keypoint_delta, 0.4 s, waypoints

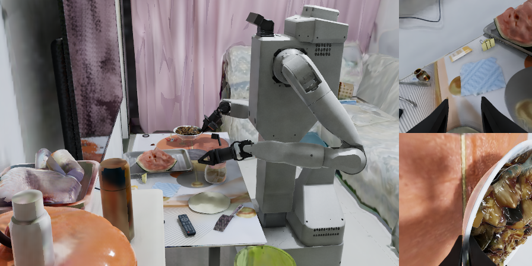R 13 816 2259, -65 76 -2, -76 -65 -3, 6. L 9 716 1606, -92 34 18, 30 34 89, 34. Camera 887, 0 34 94, 100 0 0

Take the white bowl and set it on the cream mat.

R501422497496496488505504487 L513477501519516521504499549
